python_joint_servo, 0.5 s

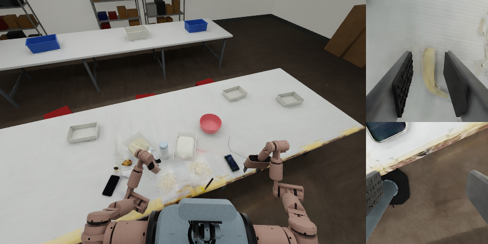R joints -53 64 90 -102 31 139 9, 424 -424 134, -1 0 -100, -2 -100 0, 82. L joints -111 -97 111 -104 -12 112 31, 468 264 33, 15 -24 -96, -85 -52 0, 30. Camera -49 70 1206, 65 1 -76, 3 -100 2
right.servo_j([-0.920, 1.121, 1.567, -1.788, 0.542, 2.419, 0.165])
right.gripper.move(0.082)
left.servo_j([-1.936, -1.689, 1.933, -1.818, -0.210, 1.959, 0.536])
left.gripper.move(0.030)

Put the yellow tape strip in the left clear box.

right.servo_j([-0.926, 1.121, 1.567, -1.792, 0.542, 2.417, 0.167])
left.servo_j([-1.927, -1.666, 1.947, -1.802, -0.229, 1.926, 0.531])
left.gripper.move(0.029)
